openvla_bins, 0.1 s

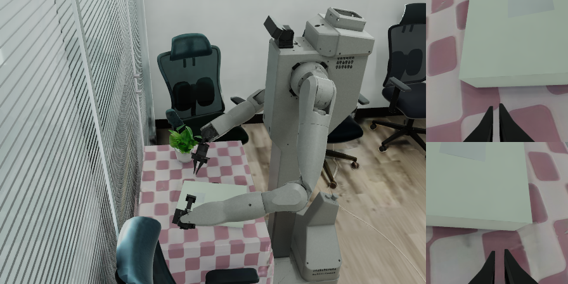R -91 158 2080, -28 94 -17, -96 -29 -4, 9. L -129 345 1809, -11 15 98, 96 27 6, 6. Camera 1384, 0 -83 -56

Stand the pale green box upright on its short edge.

128 129 127 128 128 128 26 127 128 128 128 128 128 16
